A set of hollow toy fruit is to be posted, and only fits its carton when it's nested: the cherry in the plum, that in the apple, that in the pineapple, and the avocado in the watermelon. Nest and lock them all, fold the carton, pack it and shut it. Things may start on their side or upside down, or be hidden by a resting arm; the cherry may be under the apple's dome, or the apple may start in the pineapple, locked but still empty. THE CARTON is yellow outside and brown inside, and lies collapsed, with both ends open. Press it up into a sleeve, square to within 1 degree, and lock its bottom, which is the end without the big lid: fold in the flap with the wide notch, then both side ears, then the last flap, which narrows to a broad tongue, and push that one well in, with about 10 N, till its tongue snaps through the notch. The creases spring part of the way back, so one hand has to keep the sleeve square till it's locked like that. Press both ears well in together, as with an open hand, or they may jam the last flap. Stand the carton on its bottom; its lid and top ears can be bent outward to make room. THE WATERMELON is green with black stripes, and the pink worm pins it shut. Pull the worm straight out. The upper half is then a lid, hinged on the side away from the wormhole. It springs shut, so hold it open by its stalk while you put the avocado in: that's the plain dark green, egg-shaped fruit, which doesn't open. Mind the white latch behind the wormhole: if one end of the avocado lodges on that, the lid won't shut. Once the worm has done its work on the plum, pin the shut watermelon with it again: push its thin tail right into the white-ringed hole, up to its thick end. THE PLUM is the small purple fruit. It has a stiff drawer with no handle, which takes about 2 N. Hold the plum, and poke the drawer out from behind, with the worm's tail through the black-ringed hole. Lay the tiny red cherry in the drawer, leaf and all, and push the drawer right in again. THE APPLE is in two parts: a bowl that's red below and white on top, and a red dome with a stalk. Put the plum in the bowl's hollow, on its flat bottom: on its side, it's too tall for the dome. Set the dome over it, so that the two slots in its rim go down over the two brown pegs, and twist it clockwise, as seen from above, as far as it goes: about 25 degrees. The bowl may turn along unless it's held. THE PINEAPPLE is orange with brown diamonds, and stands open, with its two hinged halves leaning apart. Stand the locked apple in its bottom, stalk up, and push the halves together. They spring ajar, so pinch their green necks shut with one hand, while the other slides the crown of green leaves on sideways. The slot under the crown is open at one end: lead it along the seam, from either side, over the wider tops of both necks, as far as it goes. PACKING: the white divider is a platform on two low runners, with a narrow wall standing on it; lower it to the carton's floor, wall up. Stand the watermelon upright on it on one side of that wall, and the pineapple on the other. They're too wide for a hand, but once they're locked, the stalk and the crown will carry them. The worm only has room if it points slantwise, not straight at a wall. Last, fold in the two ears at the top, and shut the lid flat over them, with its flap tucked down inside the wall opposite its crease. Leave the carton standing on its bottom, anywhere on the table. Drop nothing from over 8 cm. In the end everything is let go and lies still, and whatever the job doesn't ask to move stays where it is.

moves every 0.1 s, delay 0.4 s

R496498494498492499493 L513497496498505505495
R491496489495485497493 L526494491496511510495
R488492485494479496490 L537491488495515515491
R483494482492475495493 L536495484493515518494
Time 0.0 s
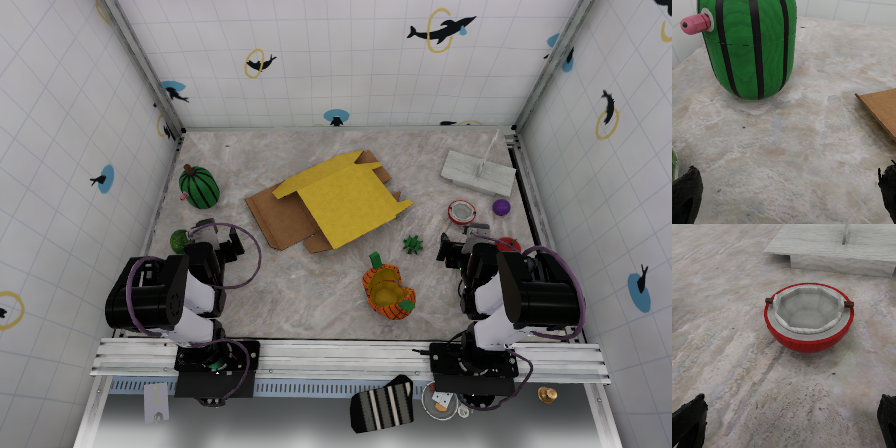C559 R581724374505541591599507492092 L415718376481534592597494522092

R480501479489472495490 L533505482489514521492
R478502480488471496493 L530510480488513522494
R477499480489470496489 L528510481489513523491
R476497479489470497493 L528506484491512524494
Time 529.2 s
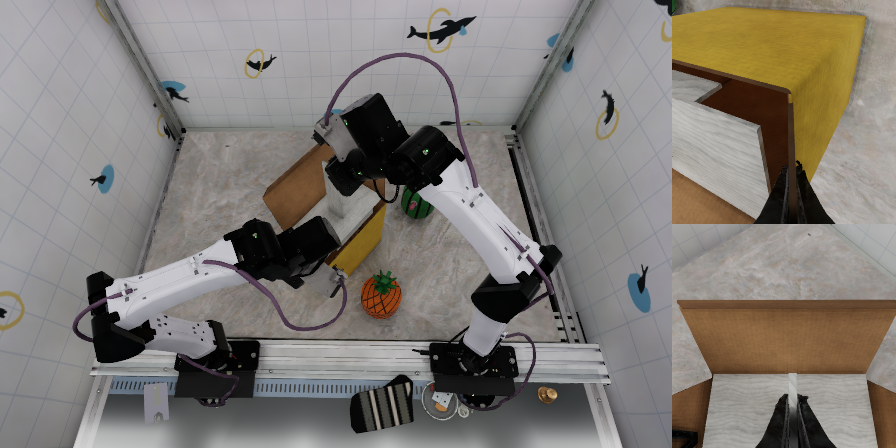C559 R494645368445570545564500577004 L484681339515587546444546431002

R497500502506500506497
R497508503506500506497
R497516503506500506497
R497520503505500506497
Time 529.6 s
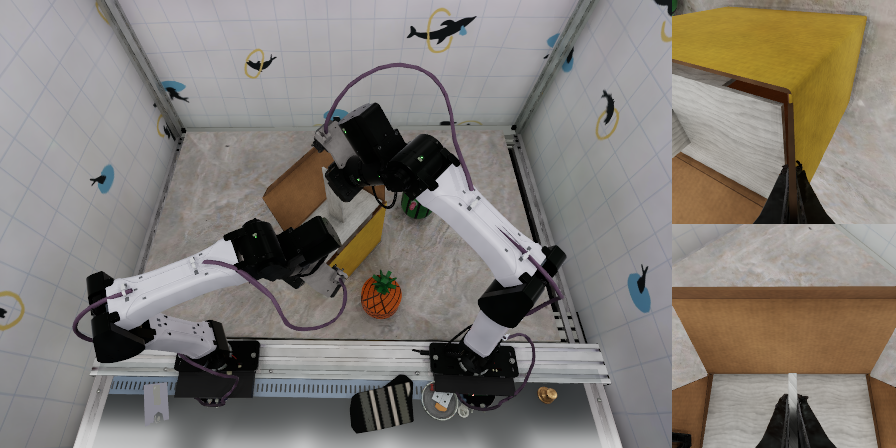C559 R494648368445570546564500577004 L484681339515587546445546431002

R497521502505500506497
R498520502505500506497
R498519502506500506497
R498519501506500506497
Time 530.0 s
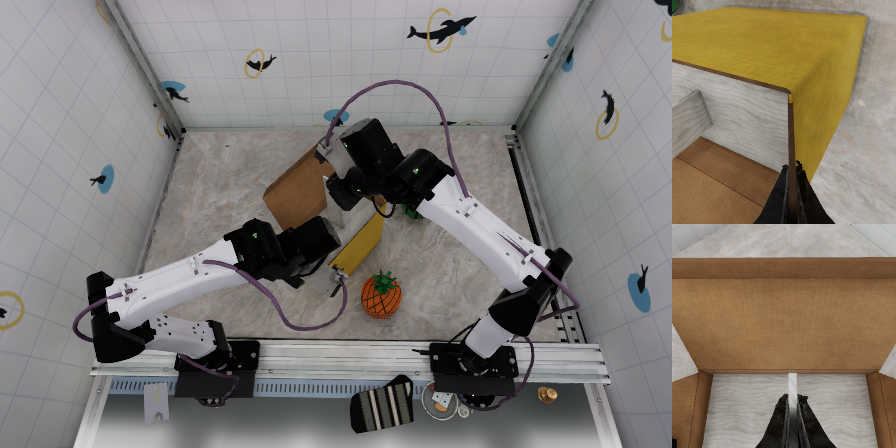C559 R494657368445570546564500577004 L484681339515587546445546431002

R498521501505500505497
R499521500504500505497
R499511500504501504497
R500508499504500504497
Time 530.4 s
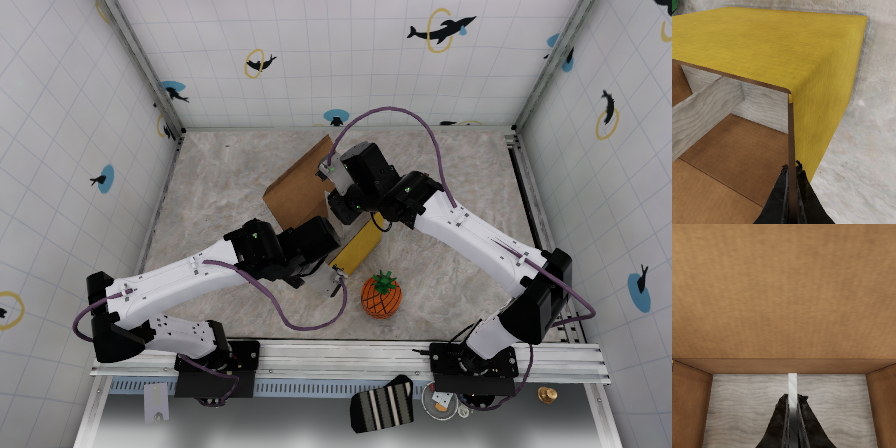C559 R495670368445570546564500577004 L484681339515587546445547431002

R500504499504501504497
R502507499503501503497
R502507499502501502497
R501504499502501503497
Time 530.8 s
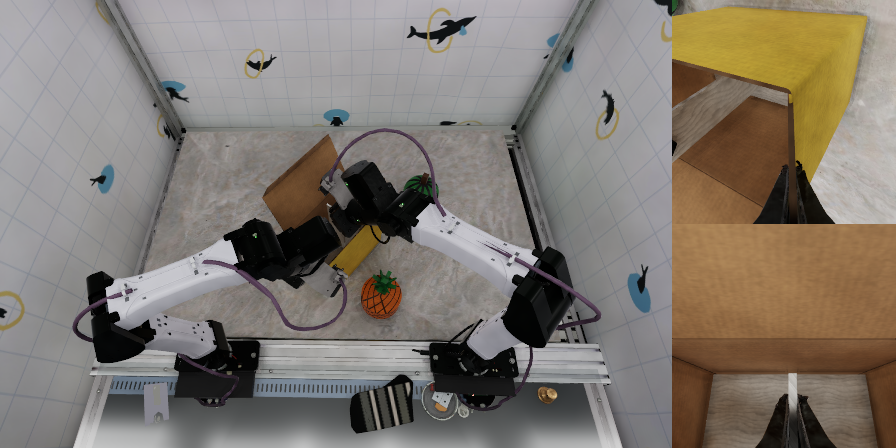C559 R495681368445570546564500577004 L484681339515587546445547431002

R501501500502501503497
R502501499502501502497
R502501498
R503502498501500501497
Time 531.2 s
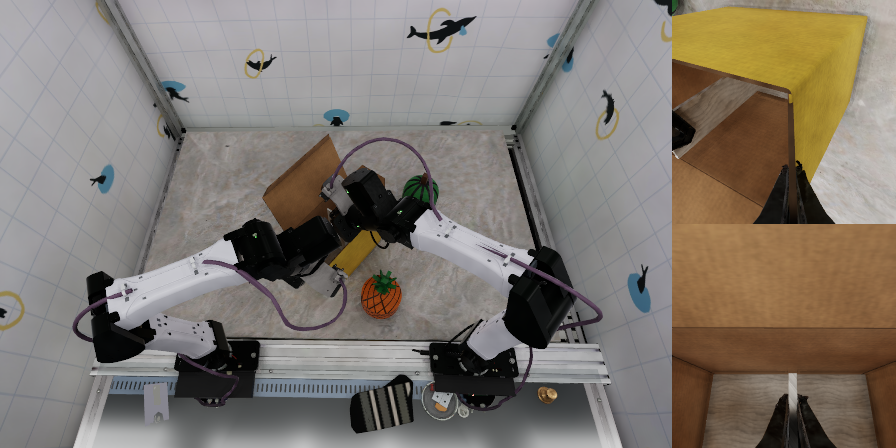C559 R495686368445570546564500577004 L484681339515587546445547431002

R503503497
R503503497
R503502497
R503499498
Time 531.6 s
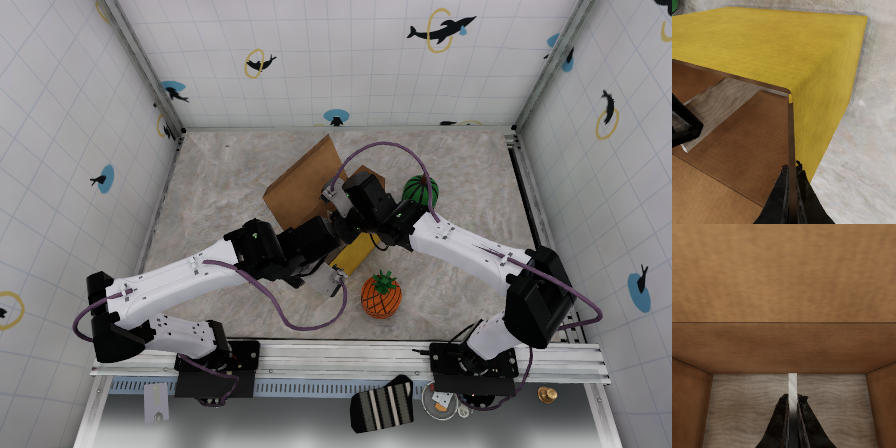C559 R495688368445569546564500577004 L484681339515587546445547431002

R502496498
R502496498
R502496498
R502496498
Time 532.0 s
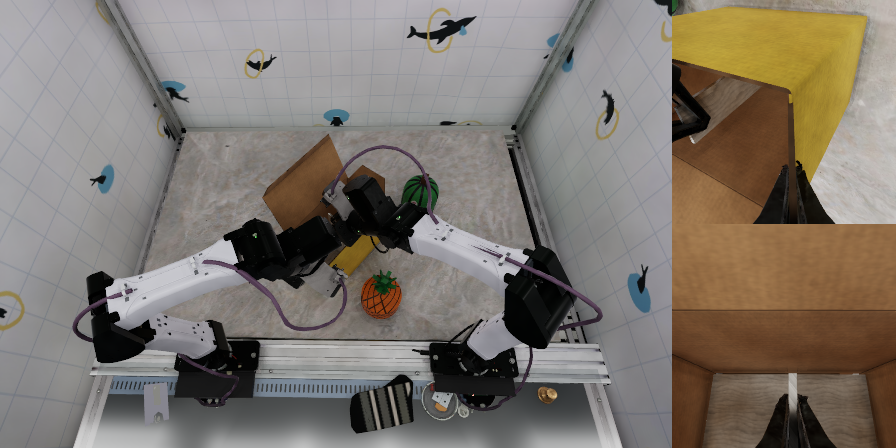C559 R495690367445570546564500577004 L484681339515587546445547431002

R502496498
R502496498
R501497499
hold
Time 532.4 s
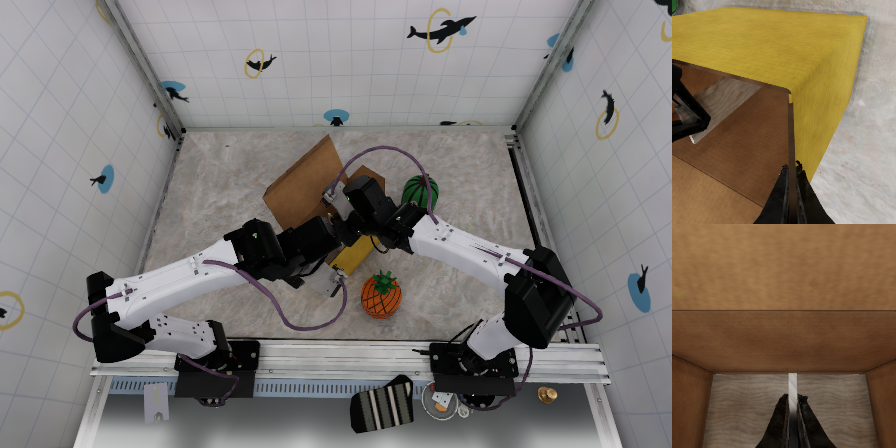C559 R495690367445569546564500577004 L484681339515587546445547431002

hold
hold
hold
R500502500
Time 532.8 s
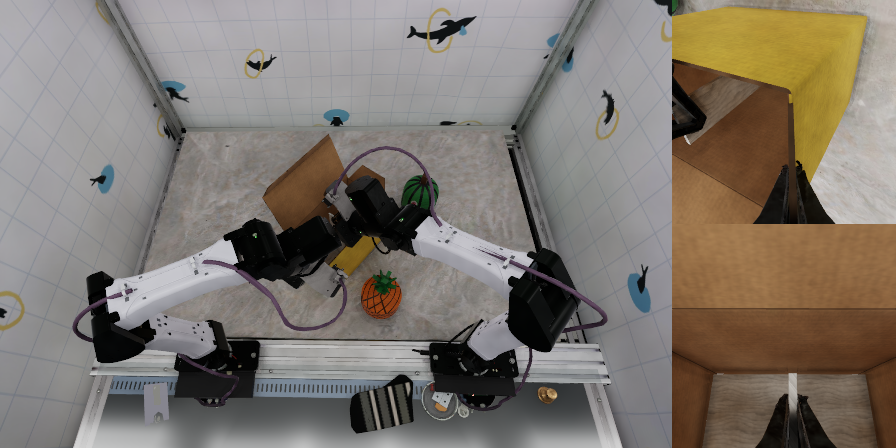C559 R496689367444568547564500577004 L484681339515587546445547431002

R500503500
R500503500499500499514
R500502500499500499512
R499501501499500500509
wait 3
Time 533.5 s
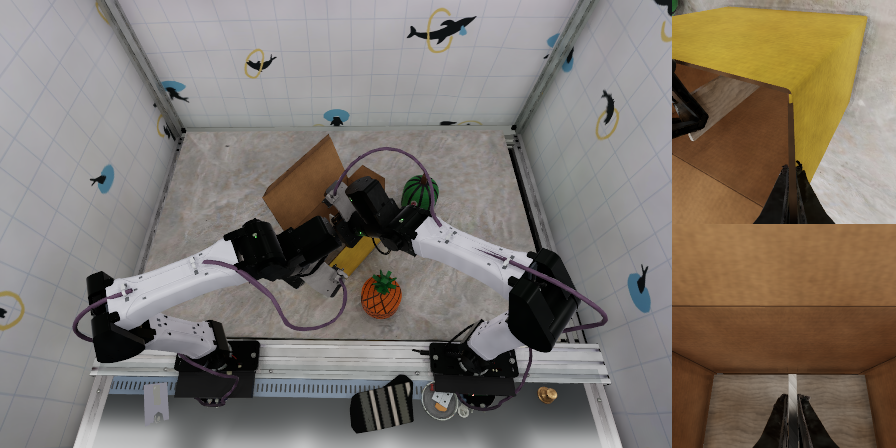C559 R496690367444568547564500577010 L484681339515587546445547431002

R500502500499500499514
R500502500499500499514
R500501500499500499508
hold
